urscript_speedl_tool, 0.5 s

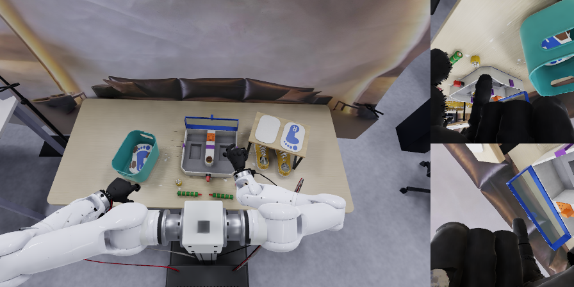R 122 1093 565, 8 77 63, 9 63 -78, 62, tips -62 -102 199, -40 -180 205, -42 -128 96, -29 -131 86, -8 -124 84. L -362 1098 347, 40 91 -12, 26 1 96, 39, tips -22 127 203, -14 172 189, -28 134 93, -16 135 89, 2 128 78. Camera 1279, 1 87 49, 100 -1 0

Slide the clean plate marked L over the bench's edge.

speedl(in_tool([0.122, 0.010, 0.023, 0.04, 0.02, 0.19]), a=5) # right
rq_move(75) # right
set_thumb([0.000, 0.000, 0.000]) # right
set_index([0.000, 0.000, 0.000]) # right
set_middle([0.000, 0.000, 0.000]) # right
set_ring([0.000, 0.000, 0.000]) # right
set_little([0.000, 0.000, 0.000]) # right
speedl(in_tool([0.000, 0.000, 0.000, 0.00, 0.00, 0.00]), a=5) # left
rq_move(154) # left
set_thumb([0.000, 0.000, 0.000]) # left
set_index([0.000, 0.000, 0.000]) # left
set_middle([0.000, 0.000, 0.000]) # left
set_ring([0.000, 0.000, 0.000]) # left
set_little([0.000, 0.000, 0.000]) # left
